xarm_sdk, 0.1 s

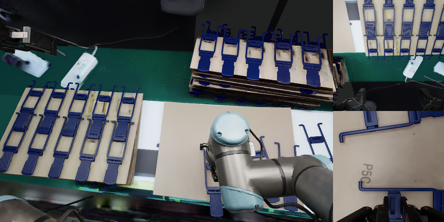R 285 -80 26, 0 0 -100, -99 -11 0, 22. L 374 332 440, 48 -1 -88, 1 100 -1, 88. Camera 82 0 779, 46 11 -88, 12 -99 -6
right.set_servo_cartesian([285.4, -80.0, 26.2, -179.9, -0.1, -83.5])
right.set_gripper_position(214)
left.set_servo_cartesian([374.3, 331.7, 439.7, -179.4, 28.6, 179.7])
left.set_gripper_position(850)

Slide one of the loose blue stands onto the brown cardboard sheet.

right.set_servo_cartesian([293.5, -79.1, 26.4, -179.9, -0.1, -99.5])
right.set_gripper_position(3)
